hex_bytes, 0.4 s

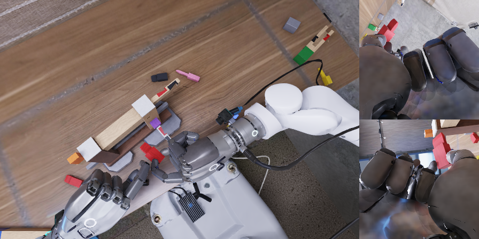R -47 524 26, -85 51 12, 47 63 62, 20, tips -20 -149 233, -17 -173 233, -4 -138 138, 19 -142 130, 32 -145 124. L -90 500 0, 33 55 77, 43 -81 40, 32, tips -49 147 229, -47 186 230, -18 138 131, 4 142 127, 22 145 123. Camera 768, 0 98 21, 100 0 0

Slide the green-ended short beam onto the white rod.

800800800800800800FFF8008008008008008008008008008008008008008008007F77F79608037EA818A90800800800800800800800800800800800800800800800
